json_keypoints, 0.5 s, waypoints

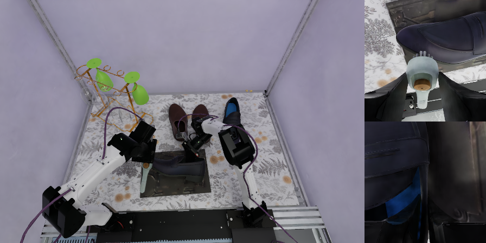R 259 -35 39, -49 70 -53, 58 -20 -79, 8. L 231 143 169, 38 -12 -92, -17 -98 6, 43. Camera -123 -7 973, 56 -1 -83, -2 -100 0
{"right": {"points": [317.4, -118.6, 102.6, 250.9, -32.2, 50.4, 267.2, -37.9, 27.9]}, "left": {"points": [185.4, 157.4, 279.0, 225.3, 112.0, 170.7, 236.2, 173.6, 167.0]}}

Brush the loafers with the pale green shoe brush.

{"right": {"points": [314.9, -117.3, 100.9, 247.9, -36.6, 41.7, 259.5, -41.0, 26.0]}, "left": {"points": [141.3, 99.2, 270.7, 192.0, 74.7, 164.3, 194.4, 94.5, 162.7]}}
